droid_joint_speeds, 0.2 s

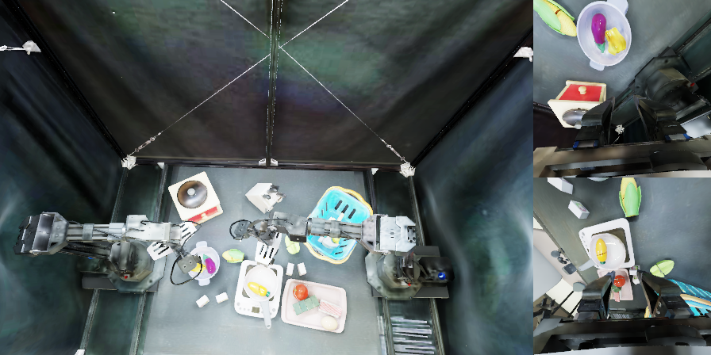R joints -9 20 -11 14 79 8, 12 -8 153, -23 6 -97, 92 -31 -24, 40. L joints 6 -31 41 6 84 54, 50 304 166, 10 11 -99, -64 77 3, 36. Camera -213 14 1235, 43 -1 -90, 2 -100 2

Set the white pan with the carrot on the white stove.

[0.00, -0.01, 0.01, 0.00, 0.00, 0.00, 0.35, 0.00, 0.00, 0.00, 0.00, 0.00, 0.00, 0.41]
